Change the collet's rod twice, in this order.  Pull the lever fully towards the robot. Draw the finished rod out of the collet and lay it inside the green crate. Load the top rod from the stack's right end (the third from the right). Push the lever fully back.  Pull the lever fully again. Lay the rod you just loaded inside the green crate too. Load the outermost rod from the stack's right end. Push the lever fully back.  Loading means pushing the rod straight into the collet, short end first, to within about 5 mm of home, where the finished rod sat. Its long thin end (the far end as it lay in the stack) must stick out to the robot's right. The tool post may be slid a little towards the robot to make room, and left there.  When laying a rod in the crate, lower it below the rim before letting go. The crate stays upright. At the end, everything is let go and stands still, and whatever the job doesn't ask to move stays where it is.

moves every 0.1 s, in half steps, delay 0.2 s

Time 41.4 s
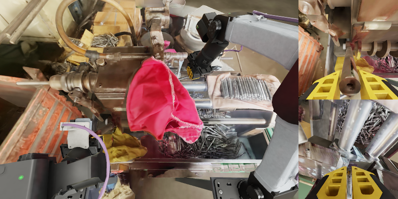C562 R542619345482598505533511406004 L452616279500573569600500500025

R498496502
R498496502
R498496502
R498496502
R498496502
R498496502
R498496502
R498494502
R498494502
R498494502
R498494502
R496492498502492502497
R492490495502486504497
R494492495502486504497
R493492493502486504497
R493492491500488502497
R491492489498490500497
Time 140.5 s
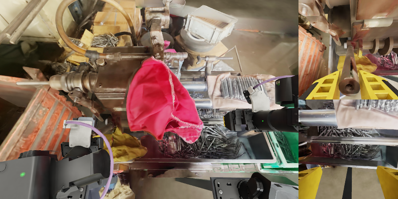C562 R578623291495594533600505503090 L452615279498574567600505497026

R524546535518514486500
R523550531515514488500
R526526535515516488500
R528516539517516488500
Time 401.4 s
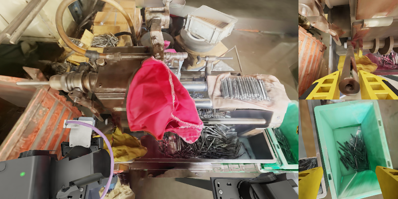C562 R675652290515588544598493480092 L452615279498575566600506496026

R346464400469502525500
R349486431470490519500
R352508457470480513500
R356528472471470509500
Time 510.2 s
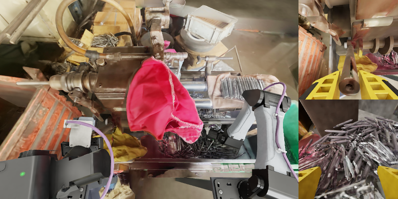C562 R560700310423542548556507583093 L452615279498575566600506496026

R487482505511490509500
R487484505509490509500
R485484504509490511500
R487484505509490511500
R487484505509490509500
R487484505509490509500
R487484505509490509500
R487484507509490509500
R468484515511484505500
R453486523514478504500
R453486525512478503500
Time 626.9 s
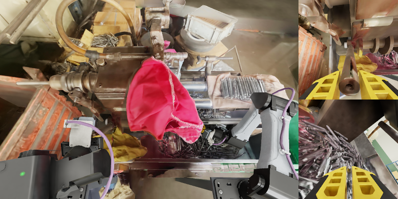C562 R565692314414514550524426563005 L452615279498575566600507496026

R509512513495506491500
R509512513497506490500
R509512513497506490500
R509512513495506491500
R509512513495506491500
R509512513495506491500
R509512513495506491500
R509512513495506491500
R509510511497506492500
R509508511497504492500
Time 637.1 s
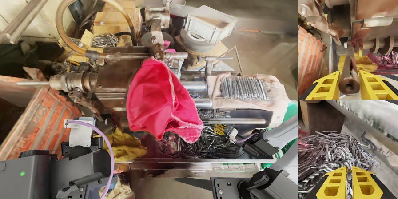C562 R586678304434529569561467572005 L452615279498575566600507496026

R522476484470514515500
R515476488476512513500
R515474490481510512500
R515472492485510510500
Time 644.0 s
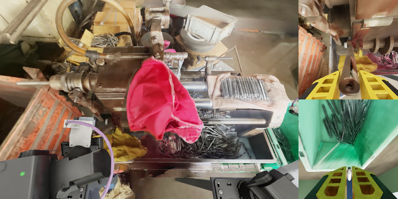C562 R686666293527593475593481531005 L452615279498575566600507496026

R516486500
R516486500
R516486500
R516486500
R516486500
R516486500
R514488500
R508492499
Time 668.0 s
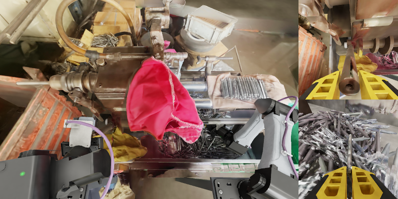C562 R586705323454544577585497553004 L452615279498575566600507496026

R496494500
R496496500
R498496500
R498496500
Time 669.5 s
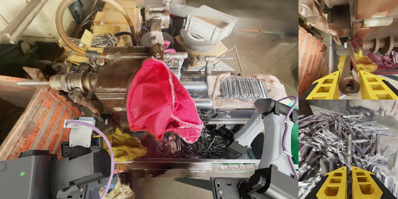C562 R585704323452542577584496554004 L452615279498575566600507496026

hold
R495496487502496502500
R487492472502490504500
R484488464503488506500
R485486458504488504500
R494486463500490502500
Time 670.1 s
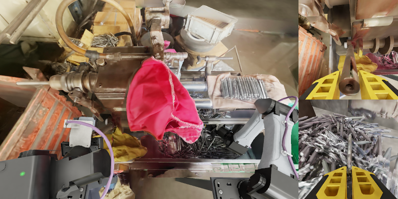C562 R584703322450540577583497556004 L452615279498575566600507496026

R504484468498494498500
R510478469506490487500
R519466472513484473500
R525464473516482466500
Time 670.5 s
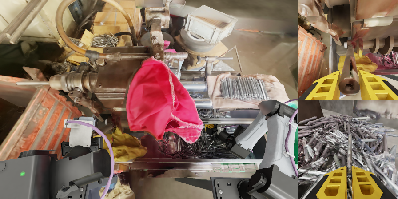C562 R583702315447540575581497559004 L452615279498575566600507496026

R523470470514482463500
R520480466510484467500
R516486462503486470500
R522486464497490472500
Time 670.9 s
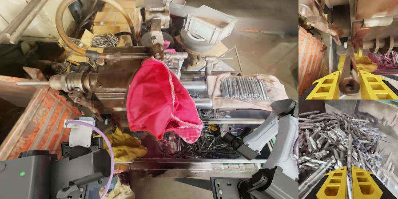C562 R588698312449542575576480562004 L452615279498575566600507496026

R528486467495492473500
R534488470491494473500
R534492468487496474500
R528494463482498478500
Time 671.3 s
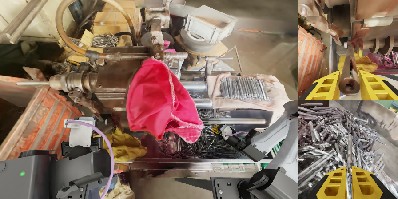C562 R593695308453546575569466564004 L452615279498575566600507496026

R522496464480498484500
R518498466479498486500
R511500473483498492500
R507500473483500494500
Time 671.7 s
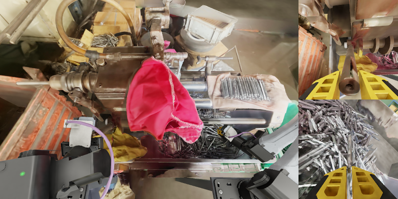C562 R598694306457553573565461566004 L452615279498575566600507496026

R507500473482500496500
R511496473483502494500
R515492475483502494500
R513492475483502494500
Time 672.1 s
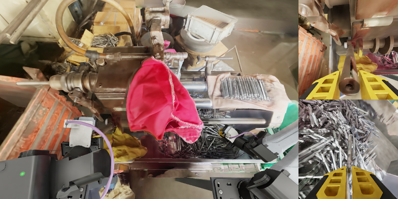C562 R599694304459556572563461567004 L452615279498575566600507496026

R507496477484500496500
R500498478486500500500
R496500479486500500500
R496500481488500503500
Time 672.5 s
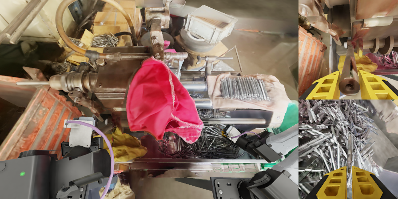C562 R601693303461559571562460567004 L452615279498575566600507496026

R498498484488500501500
R498498484488500501500
R498498484488502501500
R498498484488502501500
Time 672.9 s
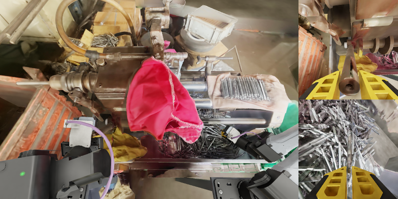C562 R601693303461559570562460568004 L452615279498575566600507496026

R498496486490502503500
R500496486490502501500
R500496486490502501500
R499496488490502501500
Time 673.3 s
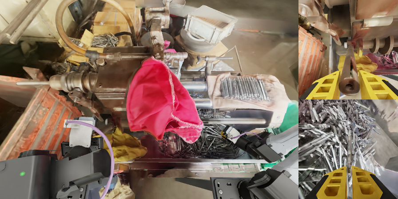C562 R601693302461560570562461568004 L452615279498575566600507496026

R499496488490502501500
R501496488490502501500
R501496488490500501500
R501496488490500501500
R501496488490502501500
R501496488490502501500
R501496488490502501500
R509494475482502498500
R519490460474504495500
R525484453470506495500
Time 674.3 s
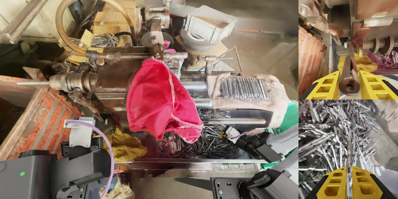C562 R601693302461560570562461568004 L452615279498575566600507496026

R528482449468506494500
R522482448468506496500
R516480445466506500500
R514478443465508504500
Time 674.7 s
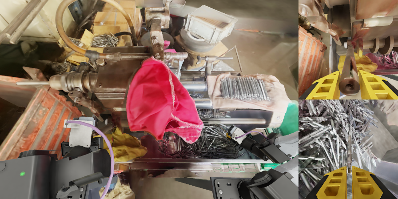C562 R607690299467566567563462568004 L452615279498575566600507496026

R516476443465510506500
R514474443465514508500
R512470445463516510500
R508468445462518514500
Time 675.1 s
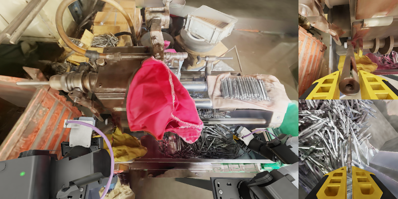C562 R613686295472573563566467568004 L452615279498575566600507496026

R508466445462522516500
R508464443462528518500
R507464440462532520500
R504462442462534520500
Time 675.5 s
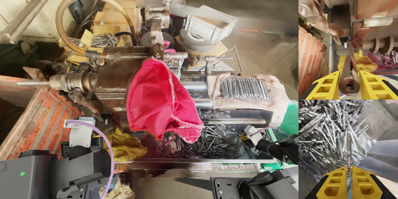C562 R619681292477578558572473565004 L452615279498575566600507496026

R502460442463536522500
R500458442463538522500
R503458440463540522500
R499456439463542524500
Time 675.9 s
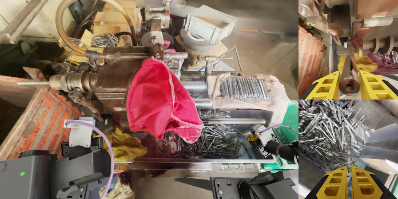C562 R624673287483584552583484553004 L452615279498575566600507496026

R497456439463544524500
R495454439465546524500
R497452439465548522500
R497450439467550523500
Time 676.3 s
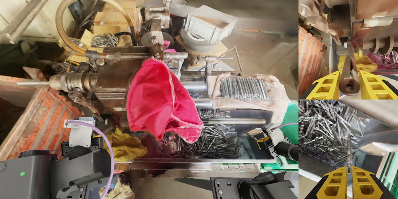C562 R628666283488587547593493537004 L452615279498575566600507496026

R496448441467552523500
R494446441469554523500
R494446441469556523500
R496444441472558521500
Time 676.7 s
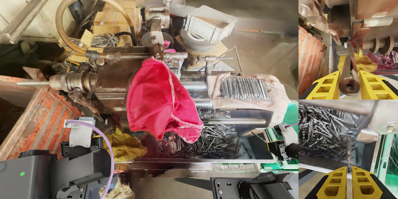C562 R631658278493591542599501514004 L452615279498575566600507496026

R498442443472560519500
R498440443472562517500
R498438443474562517500
R509450453476566519500
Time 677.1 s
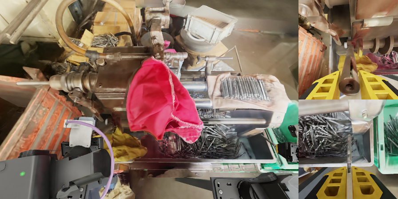C562 R632650274498593537599507487004 L452615279498575566600507496026

R519464460477570524500
R524474466477572524500
R526480469477574526500
R524484466479576526500
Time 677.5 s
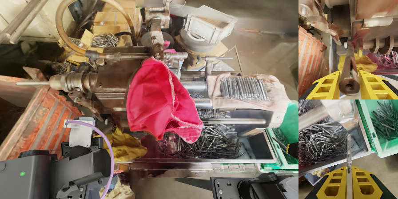C562 R637643272503595533590512458004 L452615279498575566600507496026

R522488464479576528500
R520490464479576528500
R522490464479576526500
R522488464479576526500
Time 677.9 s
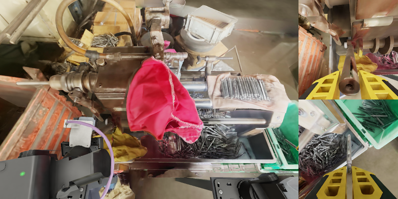C562 R642640272504596529572517433004 L452615279498575566600507496026

R522488462479578526500
R522488462479578524500
R520488462479578524500
R521488460479578522500
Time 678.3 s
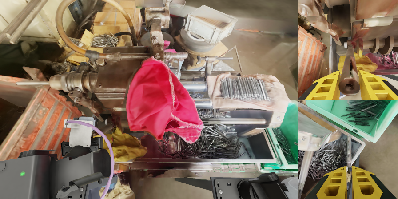C562 R649638271505597525539521410004 L452615279498575566600507496026

R521488460479578522500
R534494470479576522500
R546500481477572524500
R555506490477570522500
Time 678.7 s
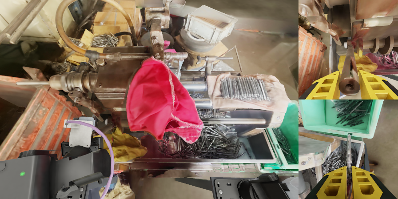C562 R656636271505597522505522403004 L452615279498575566600507496026

R553510494475570521500
R545512495475570521500
R540514500475568521500
R536518500475568521500
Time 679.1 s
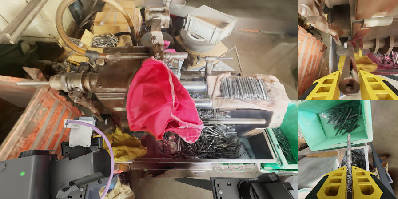C562 R668637274505598519475519405004 L452615279498575566600507496026

R534520498474568519500
R532524498474568519500
R530526497472568519500
R527530495472570517500
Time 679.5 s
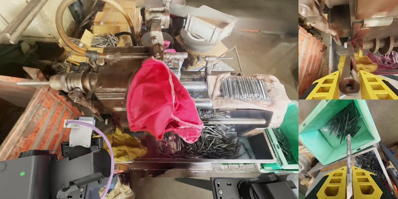C562 R678640279503599515446514417004 L452615279498575566600507496026

R523532494472570517500
R517534492472570517500
R517536492470568515500
R509552477472566515500
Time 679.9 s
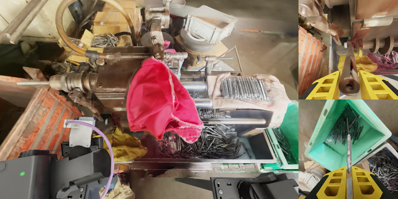C562 R688645284502599511420508441004 L452615279498575566600507496026

R502566462474566515500
R496580447476564513500
R500584444479564512500
R510582443479564506500
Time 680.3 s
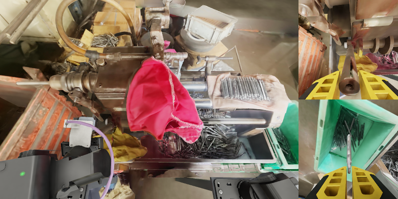C562 R692655286498600508406501467004 L452615279498575566600507496026

R517582439481564504500
R516554447482548500500
R511526457482530500500
R508504467482516498500
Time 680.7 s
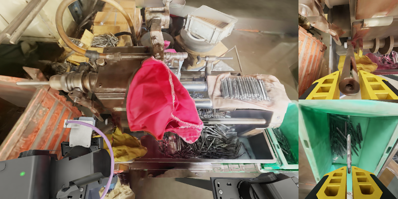C562 R693668281496600507400496494004 L452615279498575566600507496026

R503498470482508500500
R500500468482506500500
R498500468482504502500
R496500467482504502500
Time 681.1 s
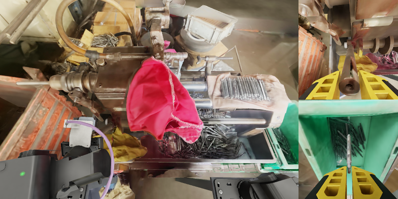C562 R694669281497600508400497500004 L452615279498575566600507496026

R494500467481504504500
R494500467481502504500
R494500467481502504500
R494500467481502504500
R494500467481502504500
R494500465481502504500
R493500451481502504508
R489500438481502504500
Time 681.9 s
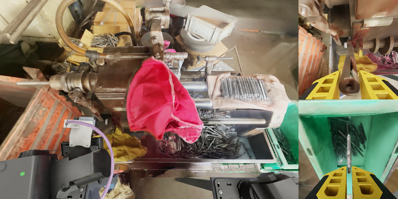C562 R695669281499600508400499500004 L452615279498575566600507496026

R486500426481502506500
R485498422483500506500
R490490430484498502500
R490484443486496500500
